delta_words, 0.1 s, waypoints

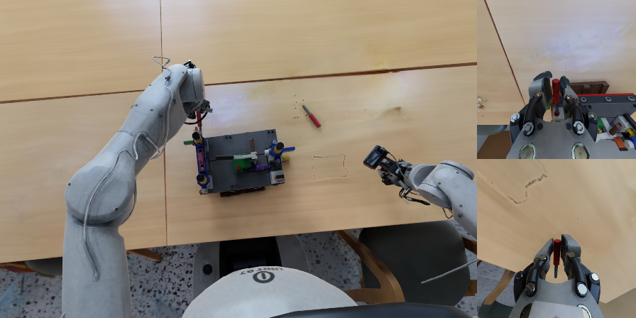R 495 842 140, -8 95 31, 62 -20 76, 13. L -140 799 338, -1 99 17, 99 -1 13, 14. Camera 909, 0 98 21, 100 0 0

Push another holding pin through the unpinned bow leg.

R left 59 up 2 near 3 ccw 12 tipright 1 close 13 L down 1 tipaway 1 tipleft 1 close 14
